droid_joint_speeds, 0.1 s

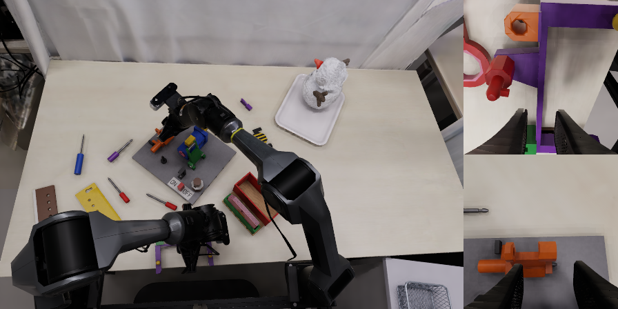R joints 40 131 -108 10 40 -19, 433 87 122, 35 42 -84, 79 -61 3, 38. L joints -72 109 -62 3 62 10, 103 43 53, -3 26 -97, -99 -11 0, 21. Camera -3 0 859, 41 -11 -91, -2 -99 11

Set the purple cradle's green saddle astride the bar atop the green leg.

[0.00, 0.00, 0.00, 0.00, 0.00, 0.00, 0.61, 0.00, 0.07, 0.11, 0.02, -0.18, -0.03, 0.80]
